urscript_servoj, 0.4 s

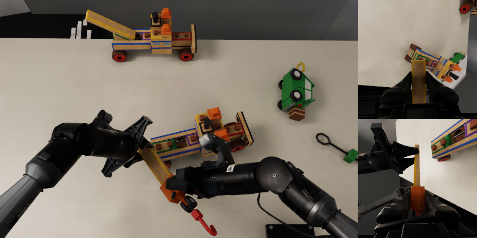R joints 39 74 -44 63 43 1, 167 2 205, 6 79 -61, 0 -61 -79, 29. L joints -19 84 -57 -28 48 -54, 264 84 156, 20 -48 -86, 64 -60 48, 31. Camera 9 5 865, 43 -1 -90, 0 -100 1
servoj([0.6759, 1.2989, -0.7734, 1.0957, 0.7497, 0.0112]) # right
rq_move(181) # right
servoj([-0.3365, 1.4600, -0.9868, -0.4930, 0.8326, -0.9406]) # left
rq_move(175) # left

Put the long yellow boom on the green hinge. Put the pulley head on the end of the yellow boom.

servoj([0.6753, 1.3160, -0.7811, 1.1097, 0.7459, -0.0050]) # right
rq_move(212) # right
servoj([-0.3364, 1.4608, -0.9863, -0.4924, 0.8327, -0.9374]) # left
rq_move(208) # left
